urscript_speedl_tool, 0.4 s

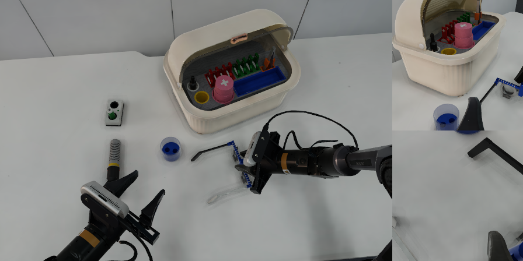R 122 829 314, -65 71 27, 39 0 92, 33. L -99 651 193, 56 25 79, 82 0 -58, 60. Camera 896, 0 90 44, 100 0 0

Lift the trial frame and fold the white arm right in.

speedl(in_tool([-0.003, 0.000, 0.000, 0.00, -0.01, 0.00]), a=5) # right
rq_move(187) # right
speedl(in_tool([0.000, 0.000, 0.000, 0.00, 0.00, 0.00]), a=5) # left
rq_move(101) # left
